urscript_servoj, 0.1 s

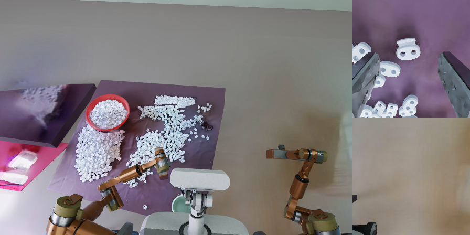R joints 157 -68 -63 -116 15 125 -3, 427 -465 163, 29 -1 -96, -1 -100 0, 84. L joints 13 86 -45 -96 -25 115 6, 350 154 49, -1 1 -100, -96 -26 0, 37. Camera 6 54 1358, 46 3 -89, 6 -100 0
servoj([2.7391, -1.1946, -1.0949, -2.0161, 0.2606, 2.1883, -0.0541]) # right
rq_move(1) # right
servoj([0.2246, 1.5057, -0.7857, -1.6744, -0.4415, 2.0002, 0.1062]) # left
rq_move(143) # left

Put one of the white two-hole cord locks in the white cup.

servoj([0.2325, 1.5061, -0.7828, -1.6577, -0.4325, 1.9768, 0.0993]) # left
rq_move(148) # left
